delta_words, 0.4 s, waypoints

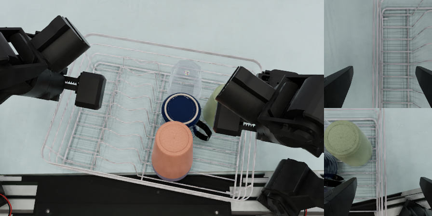R 186 571 223, 9 92 37, 98 -2 -20, 73. L -192 574 301, 5 92 38, 98 3 -19, 73. Camera 723, 0 91 41, 100 0 0

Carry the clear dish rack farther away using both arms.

R down 15 away 5 tipnear 4 ccw 1 tipleft 1 close 32 L left 9 down 14 away 9 tipnear 4 tipleft 1 close 31
